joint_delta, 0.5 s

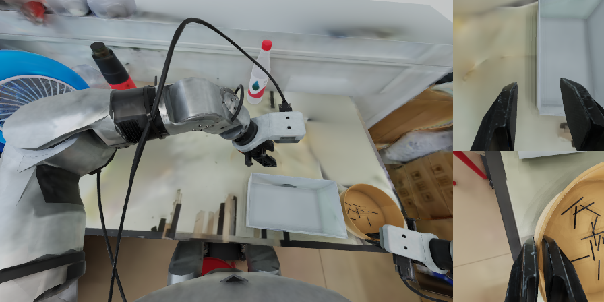R joints 49 -71 -17 15 10 -34 54, 78 -359 50, 20 28 -94, 95 -30 11, 4. L joints -98 32 -77 0 -72 44 -29, 250 -108 167, -8 -66 -75, -99 11 0, 33. Camera 101 12 473, 47 -5 -88, -3 -100 4

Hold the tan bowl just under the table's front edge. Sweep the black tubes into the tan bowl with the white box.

R492497497498503499501498 L500500500500500500500501
